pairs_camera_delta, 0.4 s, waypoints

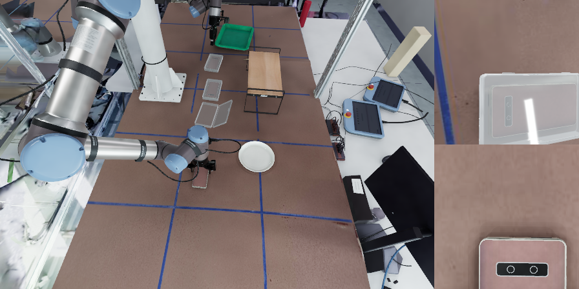R -79 133 1088, -1 56 83, 99 10 -5, 84. L -32 -716 1551, -10 85 52, -19 50 -85, 49. Camera 991, 1 -56 -83

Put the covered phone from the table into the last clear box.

R: position x=+1 y=+1 z=+6 rotation rx=-0.1 ry=+0.1 rz=+0.0 grip=-34 | L: position x=+0 y=+0 z=+0 grip=-1
